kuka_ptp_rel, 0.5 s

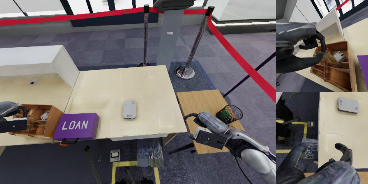R joints -5 -44 23 -100 17 10 -8, 359 -247 171, 12 58 -80, 98 4 17, 61, tips 73 74 133, 63 152 132, 38 110 68, 21 117 74, -1 120 70. L joints -29 60 -29 -71 -35 -22 -22, 425 521 185, 5 0 -100, -100 7 -5, 0, tips 53 -126 118, 40 -131 130, 17 -116 74, -1 -125 83, -22 -128 77. Camera 227 -33 638, 58 1 -82, -3 -100 -3

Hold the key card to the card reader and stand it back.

R: GRIP(63.7)
L: PTP_REL {A1 0.18, A2 -2.56, A3 -1.24, A4 4.18, A5 -1.98, A6 3.44, A7 -1.07}
